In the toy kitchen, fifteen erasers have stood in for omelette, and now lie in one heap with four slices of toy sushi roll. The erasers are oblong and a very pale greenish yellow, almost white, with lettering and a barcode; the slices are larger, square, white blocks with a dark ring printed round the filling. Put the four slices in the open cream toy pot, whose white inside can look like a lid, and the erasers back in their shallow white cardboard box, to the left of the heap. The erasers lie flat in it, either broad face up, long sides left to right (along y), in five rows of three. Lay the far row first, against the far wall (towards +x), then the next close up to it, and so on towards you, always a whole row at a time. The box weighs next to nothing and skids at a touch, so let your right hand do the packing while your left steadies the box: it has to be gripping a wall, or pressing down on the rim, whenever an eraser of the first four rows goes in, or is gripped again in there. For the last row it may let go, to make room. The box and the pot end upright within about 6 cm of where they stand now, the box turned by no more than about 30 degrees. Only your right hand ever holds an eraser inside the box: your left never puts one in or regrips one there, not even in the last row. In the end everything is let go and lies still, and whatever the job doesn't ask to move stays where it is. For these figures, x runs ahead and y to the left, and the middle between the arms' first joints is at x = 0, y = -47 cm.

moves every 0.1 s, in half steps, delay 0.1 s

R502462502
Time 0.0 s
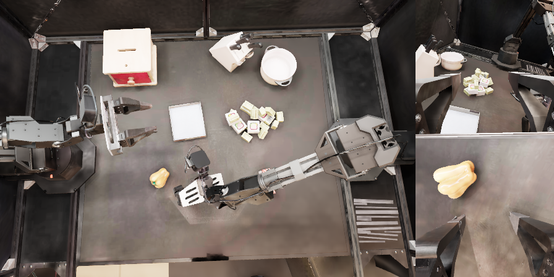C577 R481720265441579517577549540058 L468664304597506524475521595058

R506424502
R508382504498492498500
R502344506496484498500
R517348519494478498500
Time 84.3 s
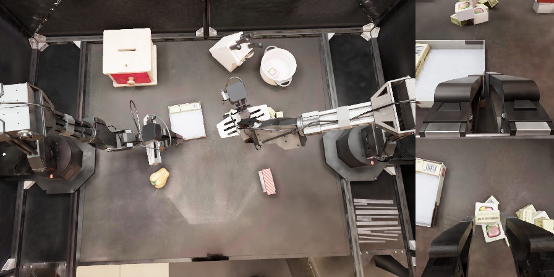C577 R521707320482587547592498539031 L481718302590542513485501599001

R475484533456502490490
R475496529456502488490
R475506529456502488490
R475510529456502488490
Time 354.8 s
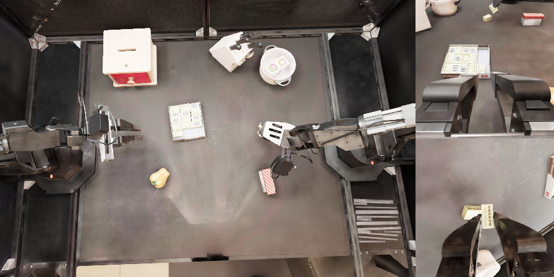C577 R544711305462590523411458516014 L454694301590542513485501599013

R439500519454512490490
R435504517454512490490
R437508517454510490490
R437506515454510490490
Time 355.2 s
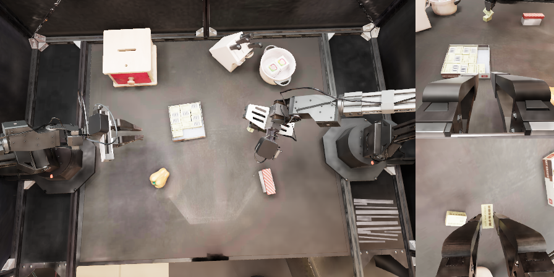C577 R535711309470595501409470528013 L454694301590542513485501599013

R435502515454508492490
R435500515454508492490
R435498517454506494490
R437504517460504494490
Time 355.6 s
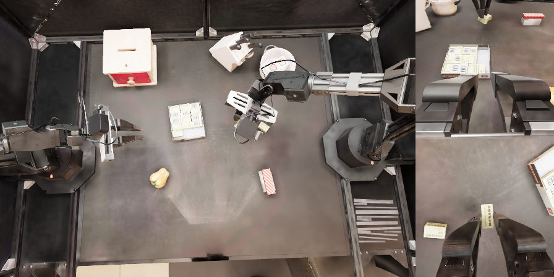C577 R525712312475594477409485538013 L454694301590542513485501599013

R443508513468504497490
R449506512476502499490
R466502506484502501490
R480508503490500500490
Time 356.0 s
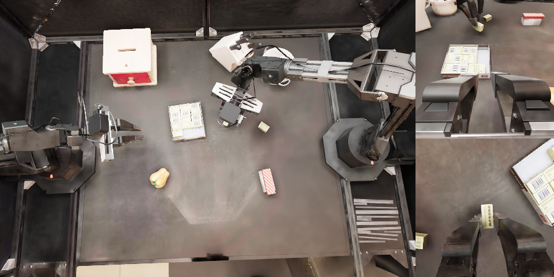C577 R516714315477589461409495542013 L454694301590542513485501599013

R490514500494500498490
R492514498
R492510498496500498490
R492510498
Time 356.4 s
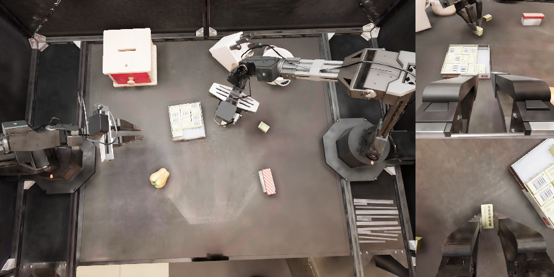C577 R515717316479588459409498542013 L454694301590542513485501599013

R494510498
R494510500498500498490
R494512498
R492504500
